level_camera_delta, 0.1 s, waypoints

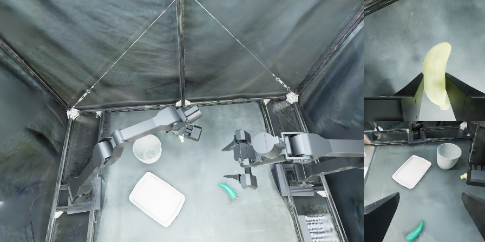R 137 720 195, -75 66 0, 2 2 100, 86. L -17 897 391, 10 96 25, 94 -1 -33, 23. Camera 1011, -2 90 44, 100 2 0

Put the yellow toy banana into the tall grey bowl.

R500500500 L422465465484498507477
